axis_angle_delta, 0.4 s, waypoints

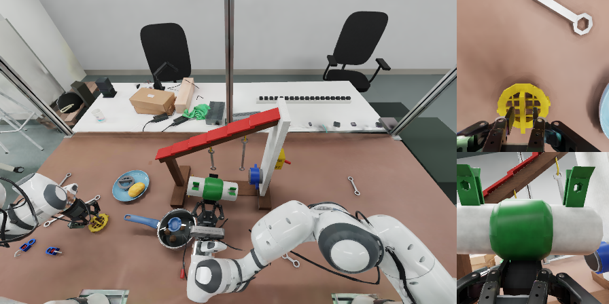R 403 82 205, 99 -7 15, -4 -97 -22, 40. L 353 654 47, -8 -18 -98, 90 -44 1, 29. Camera 69 1 930, 63 0 -78, 0 -100 0

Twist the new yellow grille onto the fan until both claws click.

right position: 0.0 0.0 0.0; rotation: 0.66 -0.66 0.36 0.3; gripper: 0.1
left position: -0.2 0.3 -0.7; rotation: 0.81 -0.23 -0.54 1.4; gripper: 2.8
